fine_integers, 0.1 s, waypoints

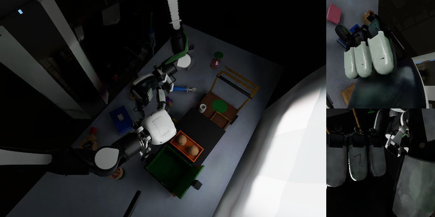R 408 33 147, -75 44 -50, -50 -87 -1, 43, tips 39 101 68, 40 35 75, 23 74 8, 39 72 -5, 53 72 -17. L 380 60 103, 50 -49 -71, -70 -71 0, 46, tips 29 -107 73, 30 -36 77, 19 -74 9, 32 -73 -5, 47 -73 -20. Camera 578 -108 717, -26 32 -91, 77 63 0
40758,3341,14733,-24311,6432,13926,4291,3909,10118,6832,3982,3452,7459,2335,7374,823,3865,7181,-492,5272,7236,-1675,38018,6026,10283,24704,-10088,10128,4601,2916,-10738,7301,3025,-3636,7652,1950,-7384,887,3205,-7279,-477,4732,-7273,-1995

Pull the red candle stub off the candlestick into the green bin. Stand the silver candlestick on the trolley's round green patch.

40526,3570,14511,-24310,6415,14072,3961,3904,10198,6844,3978,3370,7478,2334,7374,822,3865,7181,-493,5272,7236,-1675,38061,6014,10343,24714,-9902,10238,5233,2932,-10649,7285,3035,-3741,7628,1950,-7384,887,3204,-7279,-477,4732,-7273,-1995
